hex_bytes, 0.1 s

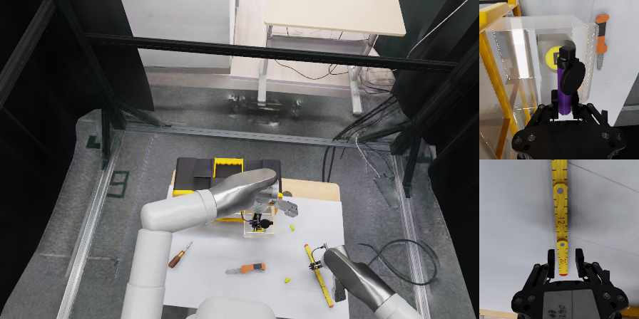R 340 1287 238, -3 100 9, -96 0 -28, 26. L 81 1115 359, -3 100 -8, -3 -8 -100, 16. Camera 1346, 2 87 49, 100 -2 0

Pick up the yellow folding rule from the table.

8058018048008008009E180080481D800800800FFF
